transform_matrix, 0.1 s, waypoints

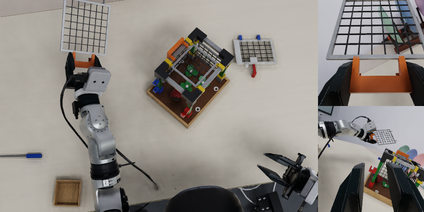R 163 -177 178, 48 85 19, 76 -52 39, 25. L 451 216 170, 99 10 -1, 8 -83 -55, 56. Camera 81 62 938, 29 -2 -96, -8 -100 0
right matrix: -0.434 0.761 0.482 0.163 0.043 -0.517 0.855 -0.177 0.900 0.391 0.191 0.178; gripper: 0.025
left matrix: 0.066 0.079 0.995 0.451 -0.548 -0.830 0.103 0.216 0.834 -0.552 -0.011 0.170; gripper: 0.056

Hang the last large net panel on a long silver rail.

right matrix: -0.414 0.775 0.477 0.161 0.032 -0.511 0.859 -0.173 0.910 0.371 0.187 0.176
left matrix: -0.378 0.020 0.925 0.431 -0.837 -0.435 -0.333 0.097 0.396 -0.900 0.181 0.240; gripper: 0.015
